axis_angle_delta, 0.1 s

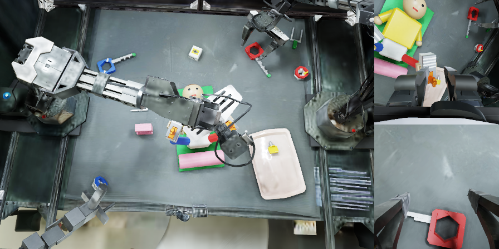R 223 -183 69, -48 43 -77, 71 71 -4, 69. L -59 -58 237, 30 -36 -88, 58 -67 47, 24. Camera -292 25 909, 28 0 -96, 5 -100 1

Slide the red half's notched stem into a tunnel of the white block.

right position: 3.0 -2.7 -1.4; rotation: -0.48 -0.49 -0.73 7.5; gripper: 7.1
left position: -0.2 -0.2 0.4; rotation: -0.51 -0.07 -0.86 0.8; gripper: 2.3
